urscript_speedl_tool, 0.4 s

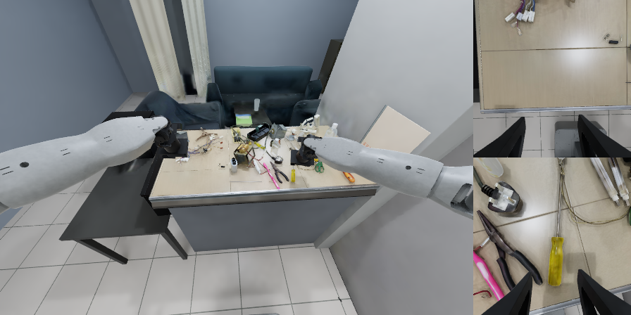R 308 593 565, 8 90 44, 98 0 -18, 42. L -241 475 496, -1 92 39, 100 0 4, 49. Base. Head -3 45. Camera 704, 0 70 71, 100 0 0

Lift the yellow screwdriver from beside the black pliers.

speedl(in_tool([-0.018, 0.007, 0.070, -0.03, -0.01, 0.10]), a=5) # right
rq_move(138) # right
speedl(in_tool([0.000, 0.000, 0.000, 0.00, 0.00, 0.00]), a=5) # left
rq_move(114) # left
set_base([0.000, 0.000, 0.000])
set_head([0.00, 0.00])
